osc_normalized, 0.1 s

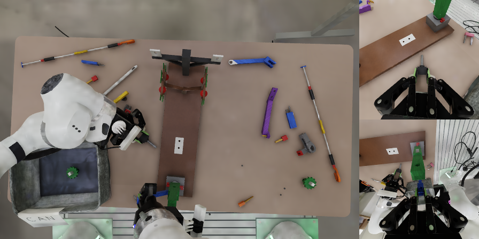R 261 103 229, 3 32 -95, -99 11 0, 20. L 417 141 19, -42 -49 -77, -76 65 0, 30. Camera 455 -8 852, 2 2 -100, -1 -100 -2

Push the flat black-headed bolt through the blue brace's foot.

[0.000, 0.000, 0.000, 0.000, 0.000, 0.000, 0.99, 0.000, 0.002, 0.047, 0.000, 0.000, 0.000, 1.00]
